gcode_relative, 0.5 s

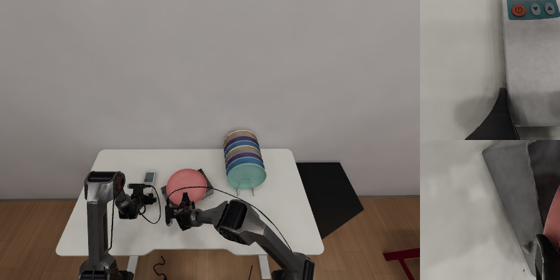R 304 78 75, 57 6 -82, 81 7 58, 4. L 388 303 17, 68 0 -74, 0 -100 0, 57. Camera -96 -31 1005, 66 0 -75, -1 -100 0

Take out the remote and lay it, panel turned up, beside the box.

T1 G91 G1 X-0.1 Y-0.3 Z0.6 A0.0 B0.0 C0.0 S0.0
T2 G91 G1 X-1.6 Y0.5 Z-1.1 A0.0 B0.0 C0.0 S54.0
